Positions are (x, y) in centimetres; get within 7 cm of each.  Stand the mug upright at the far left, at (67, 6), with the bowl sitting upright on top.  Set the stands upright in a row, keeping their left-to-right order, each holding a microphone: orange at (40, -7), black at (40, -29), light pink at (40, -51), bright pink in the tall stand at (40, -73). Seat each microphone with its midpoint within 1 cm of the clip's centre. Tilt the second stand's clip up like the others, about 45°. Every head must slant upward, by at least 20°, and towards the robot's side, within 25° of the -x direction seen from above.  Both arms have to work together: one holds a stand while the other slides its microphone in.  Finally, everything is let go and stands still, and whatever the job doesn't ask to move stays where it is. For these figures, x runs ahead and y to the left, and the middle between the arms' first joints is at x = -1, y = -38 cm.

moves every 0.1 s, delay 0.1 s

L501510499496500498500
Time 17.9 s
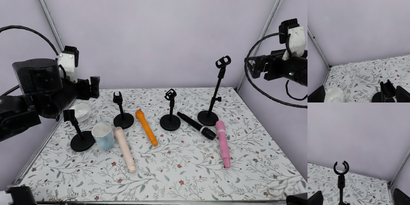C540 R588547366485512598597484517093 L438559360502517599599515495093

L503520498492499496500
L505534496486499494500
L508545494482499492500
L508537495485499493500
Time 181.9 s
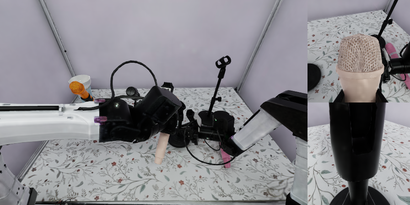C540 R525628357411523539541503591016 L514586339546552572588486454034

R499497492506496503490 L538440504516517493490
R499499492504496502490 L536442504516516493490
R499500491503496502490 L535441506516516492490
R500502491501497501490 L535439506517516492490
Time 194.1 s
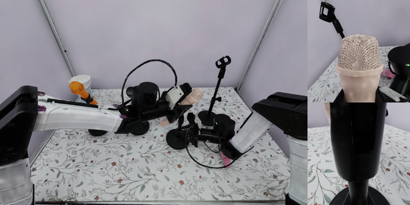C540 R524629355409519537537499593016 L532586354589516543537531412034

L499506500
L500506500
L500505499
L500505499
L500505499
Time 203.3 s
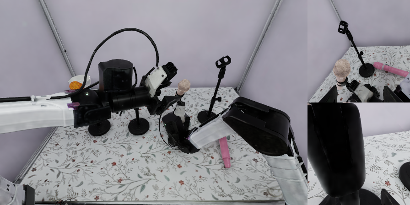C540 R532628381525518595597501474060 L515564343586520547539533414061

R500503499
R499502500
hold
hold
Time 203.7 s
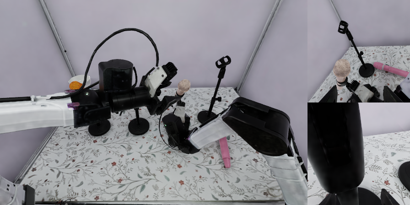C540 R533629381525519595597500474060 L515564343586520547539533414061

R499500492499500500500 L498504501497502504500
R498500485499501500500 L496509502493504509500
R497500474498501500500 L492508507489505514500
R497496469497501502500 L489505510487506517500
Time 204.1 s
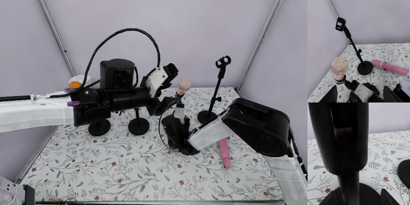C540 R531632377525521595597495476060 L516566343585527544536532412061

R503492470494501503500 L484500516485506519500
R510486474492501505500 L480500517484507521500
R520485478487502507500 L480500516484507520500
R526490480481501507500 L479501514484507519500
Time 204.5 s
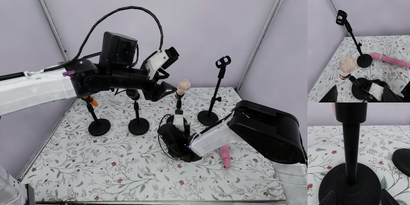C540 R532633369524527593597491478060 L513560351582540540530528409061

R529495480476500507500 L480504510486506516500
R532497481473500507500 L482505507488505513500
R536498482472501507500 L484506504490504510500
R538498484472502507500 L487503504492504508500
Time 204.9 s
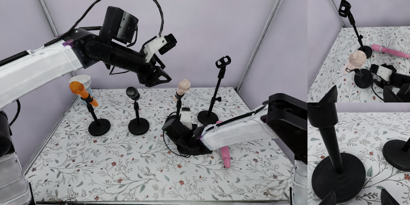C540 R539630363521549585598490482060 L509556357577554533524523406061

R538498483472502508500 L490500504494503505500
R536498481472503509500 L492498504496503503500
R536497480472502509500 L493501500497502502500
R535495479472502509500 L494501498497502501500
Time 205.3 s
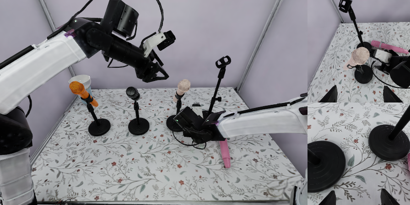C540 R549629359520567571598489482060 L508555360576558531523521405061

R535493478473501509500 L495502498
R534490477474501510500 L496500498
R532487478475500510500 L496499499
R531486479476499510500 L496499499
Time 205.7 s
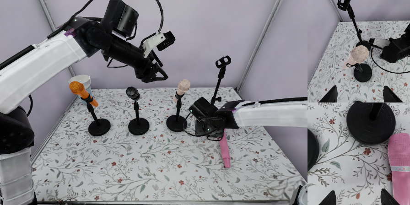C540 R561630353518584550598490481060 L507556359575559530522520405061

R528485481479499510500 L497498499
R524485483482499509500 L498498499
R514485487488498508500 L499498499
R510484491491498508500 L500498499
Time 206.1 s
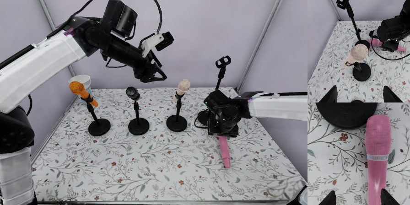C540 R572630348515594531598491481060 L507556359576559528521519404061

R509484494493499508500 L500498500
R510483496494500507500 L499498500
R507483499497501506500 L499498500
R504483500498501506500
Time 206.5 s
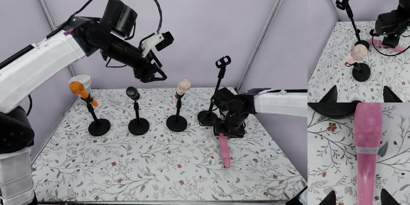C540 R576629345512597520598492483060 L507556359576559528521519404061

R503483501499501506500
R505482502500502506500
R505482503500502505500
R505482503501502505500
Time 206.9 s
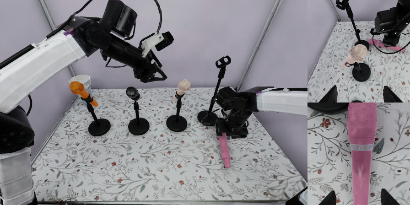C540 R578629344510598516598492483060 L507556359576559528521519404061

R505482505501502505500
R503483505502502505500
R501483505503502505500
R499484505503501505500
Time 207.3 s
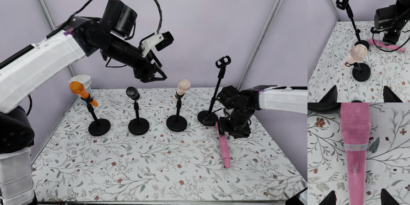C540 R580629344510598514598493482060 L507556359576559528521519404061

R498484505503501505500
R498484505503502504500
R499485505503502504500
R499486505503502504500
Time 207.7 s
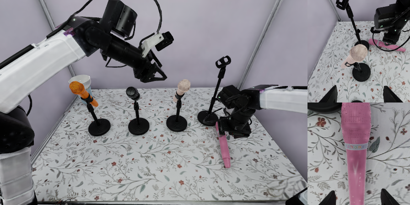C540 R579627344508598515598495482060 L507556359576559528521519404061

R499491503502501503500
R499497501
hold
hold
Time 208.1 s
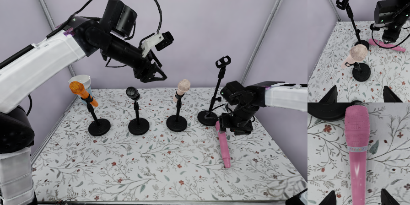C540 R580624345506598517598497481060 L507556359576559528521519404061

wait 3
R499510506502500500500
R497518512504500501500
R498529514503500501500
R500538511
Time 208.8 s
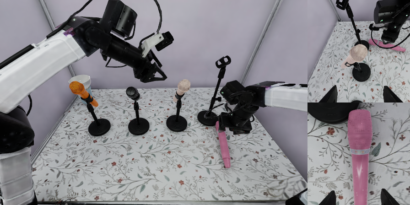C540 R579625347505598520598499481060 L507556359576559528521519404061

R502535506
R503531504
R502526503
R503526501
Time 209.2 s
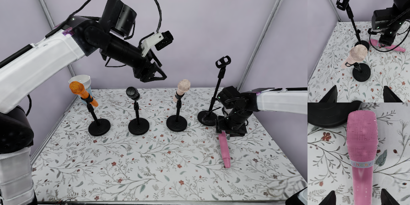C540 R579633350505598521598499480060 L506556359576559528521519404061

R503523499
R503521498498499499500
R503519498
R504521496497500498500
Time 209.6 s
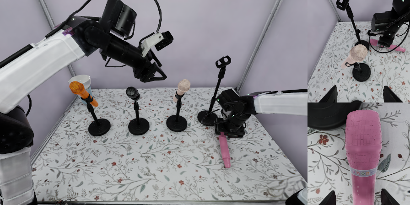C540 R579636350505598521598500480060 L506556359576559528521519404061

R504521495497500498500
R505521493496500498500
R505521493496500498500
R505518493497500499500
